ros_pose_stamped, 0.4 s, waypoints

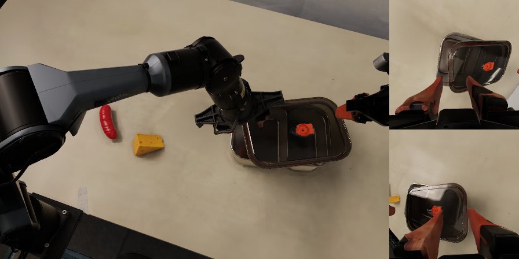R 396 -240 133, 19 49 -85, 41 -83 -38, 46. L 304 -41 129, 15 -31 -94, 41 -84 34, 46. Camera -9 -38 720, 41 14 -90, 32 -95 0
right_pose: {position: {x: 0.3958, y: -0.2404, z: 0.1332}, orientation: {x: -0.945, y: -0.179, z: -0.147, w: 0.230}}
right_gripper: {position: 0.0464}
left_pose: {position: {x: 0.3040, y: -0.0414, z: 0.1295}, orientation: {x: 0.959, y: 0.222, z: 0.037, w: 0.169}}
left_gripper: {position: 0.0463}

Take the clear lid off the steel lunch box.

right_pose: {position: {x: 0.3901, y: -0.2426, z: 0.0954}, orientation: {x: -0.947, y: -0.173, z: -0.147, w: 0.229}}
right_gripper: {position: 0.0460}
left_pose: {position: {x: 0.3043, y: -0.0574, z: 0.0940}, orientation: {x: 0.960, y: 0.218, z: 0.038, w: 0.171}}
left_gripper: {position: 0.0462}
